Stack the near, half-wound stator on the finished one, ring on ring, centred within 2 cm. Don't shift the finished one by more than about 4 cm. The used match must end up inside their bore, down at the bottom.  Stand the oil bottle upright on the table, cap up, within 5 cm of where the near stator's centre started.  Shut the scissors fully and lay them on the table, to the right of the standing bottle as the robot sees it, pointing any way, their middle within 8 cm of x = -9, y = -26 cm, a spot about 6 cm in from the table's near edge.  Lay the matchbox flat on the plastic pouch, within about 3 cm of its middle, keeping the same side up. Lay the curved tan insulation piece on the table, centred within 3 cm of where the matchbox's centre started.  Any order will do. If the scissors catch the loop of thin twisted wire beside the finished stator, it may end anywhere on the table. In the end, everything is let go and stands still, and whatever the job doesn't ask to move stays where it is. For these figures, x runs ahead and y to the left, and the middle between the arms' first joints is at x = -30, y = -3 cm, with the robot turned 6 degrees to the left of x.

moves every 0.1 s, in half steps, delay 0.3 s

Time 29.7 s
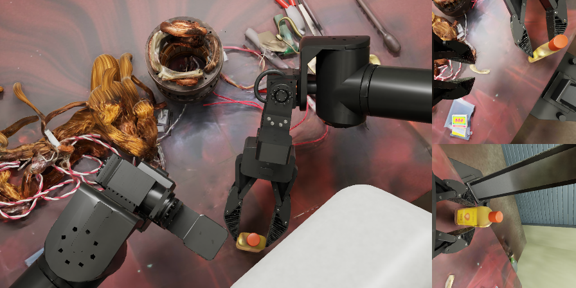C578 R515777264482551416402500520057e596705297 L476772279500600500442500418027e424702210

R504482523
R510466560504498502500
R520454588504496500500
R534468611524484499464
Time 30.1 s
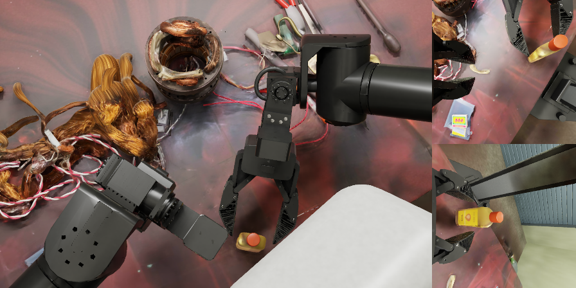C578 R515775266483550415402501520065e596704298 L476772279500600500442500418027e424702210

R549488617542470498464
R555496620550462499472
R560502617554460500489
R563504616556460506500e513442536
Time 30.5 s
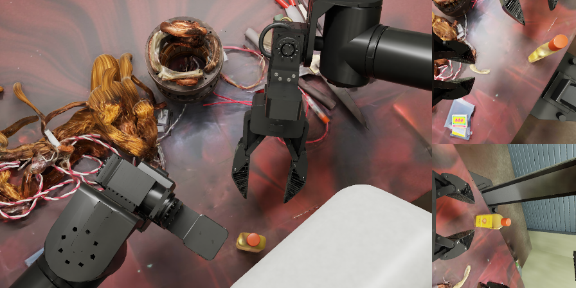C578 R523770286494563423400499507040e596697304 L476772279500600500442500418027e424702210

R562504614555458509500e525442530
R563508614554458511500
R560512611552458517500
R556518605546460521500
